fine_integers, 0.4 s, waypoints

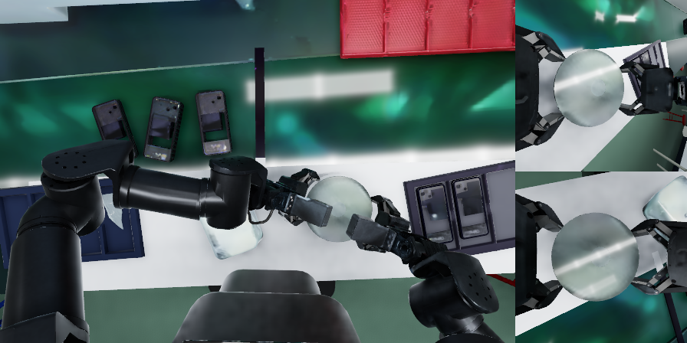R 85 -240 43, 10 27 -96, 94 -33 1, 93. L 135 -100 41, -19 -57 -80, -95 32 0, 98. Camera 276 -8 861, -9 5 -99, 0 -100 -5
8480,-24006,4334,-24092,-17173,-3654,9346,13492,-10043,4053,14988,-20931,5063,9776

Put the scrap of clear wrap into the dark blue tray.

6630,-22126,3364,-24286,-16518,-3986,9108,10807,-10462,3507,13991,-21074,4931,9100
